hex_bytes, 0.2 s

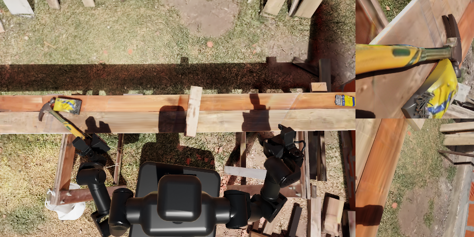R 434 1271 211, -33 58 75, 92 2 39, 105. L -520 1445 184, -61 55 57, 68 1 73, 41. Camera 1471, 0 98 20, 100 0 0

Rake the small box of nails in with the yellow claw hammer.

800800800800800800000800800800800800800FFF
